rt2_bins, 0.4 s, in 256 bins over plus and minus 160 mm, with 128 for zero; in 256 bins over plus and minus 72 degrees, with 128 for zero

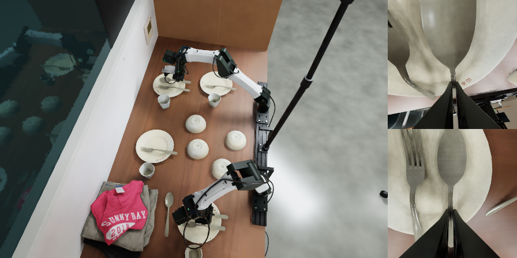R 531 -384 38, 17 -12 -98, 1 -99 12, 10. L 231 398 38, -30 -14 -94, 2 -99 14, 9. Camera 255 695 1252, 8 -52 -85, -99 -16 0

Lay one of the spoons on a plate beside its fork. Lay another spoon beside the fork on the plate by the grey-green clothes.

0 127 128 127 128 128 128 255 128 128 128 128 128 128 255
